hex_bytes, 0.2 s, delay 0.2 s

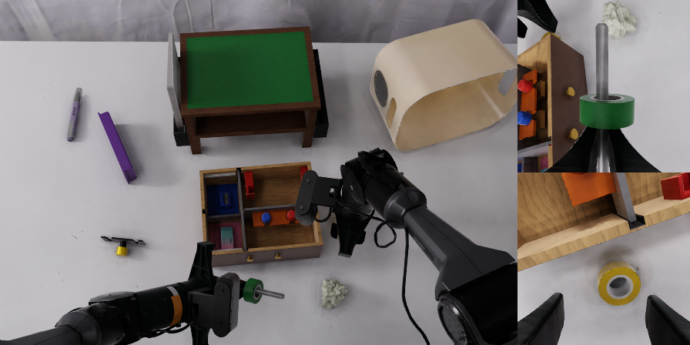R 153 914 372, 1 99 11, 24 -11 96, 58. L -33 889 242, 69 63 36, -6 54 -84, 7. Camera 972, 0 89 45, 100 0 0

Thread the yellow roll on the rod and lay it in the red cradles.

8118418268407F47EF68C800800800800800800FFF
